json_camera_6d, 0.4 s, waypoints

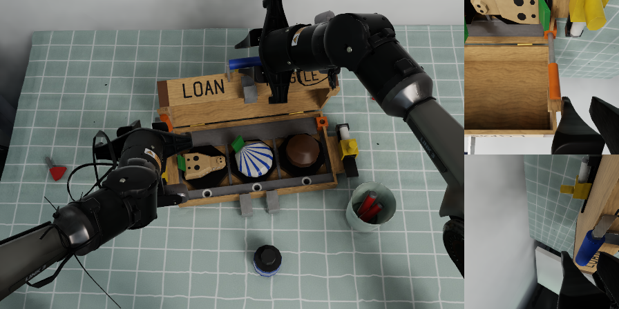R 23 -148 736, -54 -5 84, 10 99 12, 30. L -136 -44 782, -6 -44 90, -99 11 -2, 25. Camera 849, -3 -38 -93
{"right": {"position": [0.023, -0.148, 0.736], "rotation": [0.838, -0.147, 0.526, 0.096, 0.988, 0.123], "gripper": 0.030}, "left": {"position": [-0.136, -0.044, 0.782], "rotation": [0.087, 0.891, 0.445, -0.994, 0.106, -0.019], "gripper": 0.025}}

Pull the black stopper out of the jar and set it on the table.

{"right": {"position": [0.042, -0.149, 0.697], "rotation": [0.842, -0.158, 0.516, 0.112, 0.986, 0.120], "gripper": 0.030}, "left": {"position": [-0.141, -0.047, 0.779], "rotation": [0.094, 0.885, 0.456, -0.992, 0.120, -0.028], "gripper": 0.026}}
